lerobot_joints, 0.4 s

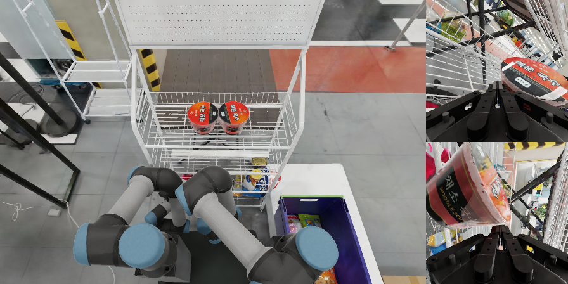R joints -138 16 88 -252 -130 -72, 411 80 544, 91 -5 -41, 41 6 91, 1. L joints -183 38 70 -274 -127 -34, 424 217 465, 75 -63 -21, -37 -65 67, 1. Camera -112 37 1817, 54 2 -84, 1 -100 -1
{"right_j1.pos": -138.5, "right_j2.pos": 15.8, "right_j3.pos": 88.4, "right_j4.pos": -252.1, "right_j5.pos": -129.8, "right_j6.pos": -72.4, "right_grip.pos": 1, "left_j1.pos": -182.6, "left_j2.pos": 38.1, "left_j3.pos": 70.5, "left_j4.pos": -273.7, "left_j5.pos": -126.7, "left_j6.pos": -33.6, "left_grip.pos": 2}

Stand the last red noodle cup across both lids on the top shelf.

{"right_j1.pos": -134.5, "right_j2.pos": 11.8, "right_j3.pos": 91.1, "right_j4.pos": -245.3, "right_j5.pos": -131.2, "right_j6.pos": -67.3, "right_grip.pos": 0, "left_j1.pos": -176.1, "left_j2.pos": 36.5, "left_j3.pos": 75.3, "left_j4.pos": -272.3, "left_j5.pos": -132.5, "left_j6.pos": -31.7, "left_grip.pos": 1}
